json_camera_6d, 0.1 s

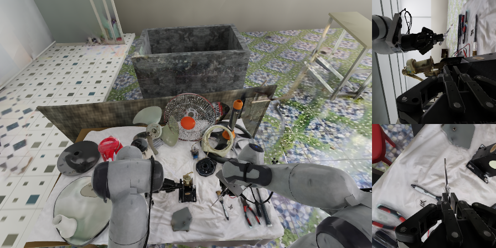R 199 364 971, -28 78 56, -65 -58 49, 10. L -31 339 1009, 100 -2 -3, 3 70 72, 11. Camera 1108, -3 -69 -72
{"right": {"position": [0.199, 0.364, 0.971], "rotation": [-0.705, 0.227, -0.672, -0.652, -0.582, 0.487], "gripper": 0.010}, "left": {"position": [-0.031, 0.339, 1.009], "rotation": [-0.003, 0.718, -0.696, 0.034, 0.696, 0.717], "gripper": 0.011}}

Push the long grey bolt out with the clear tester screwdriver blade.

{"right": {"position": [0.188, 0.331, 0.993], "rotation": [-0.853, -0.171, -0.492, -0.229, -0.726, 0.649], "gripper": 0.000}, "left": {"position": [-0.031, 0.338, 1.009], "rotation": [-0.004, 0.717, -0.697, 0.033, 0.696, 0.717], "gripper": 0.000}}
